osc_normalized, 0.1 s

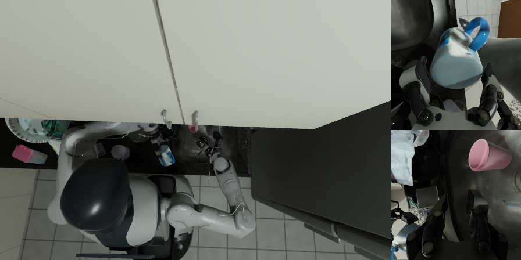R 372 -304 199, 69 60 -41, -14 -44 -88, 33. L 273 -109 313, -63 -29 -73, -78 12 62, 88. Camera 158 -301 1424, 22 1 -98, 4 -100 0

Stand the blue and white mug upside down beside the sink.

[0.056, -0.002, -0.022, -0.093, 0.015, 0.002, 0.43, 0.006, 0.026, -0.025, 0.019, -0.093, -0.075, 0.22]
